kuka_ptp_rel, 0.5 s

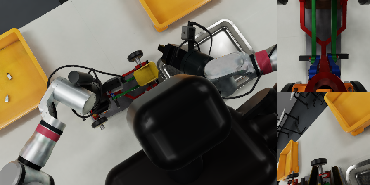R joints -33 -73 63 -129 29 50 60, 345 -198 165, 79 24 -56, -26 -69 -67, 21. L joints -59 44 -51 -99 62 74 127, 325 62 109, -2 -30 -95, -100 10 -1, 20. Camera 89 63 1285, 15 -9 -98, -53 -85 0

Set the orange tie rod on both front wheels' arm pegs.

R: GRIP(20.0)
L: PTP_REL {A1 -0.08, A2 -0.22, A3 -0.27, A4 -0.01, A5 -0.54, A6 0.30, A7 -0.91}
L: GRIP(34.6)
